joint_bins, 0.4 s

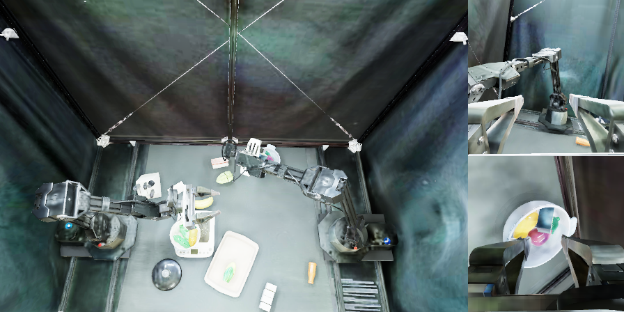R joints -29 30 -9 -34 79 5, 318 -128 98, 44 -37 -82, 79 -28 55, 35. L joints 9 -5 56 3 -65 -10, 58 39 281, 10 -96 25, -99 -7 14, 60. Camera -218 4 1217, 43 -2 -90, 1 -100 3

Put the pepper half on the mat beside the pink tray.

128 128 128 128 128 128 146 128 128 128 128 128 128 255
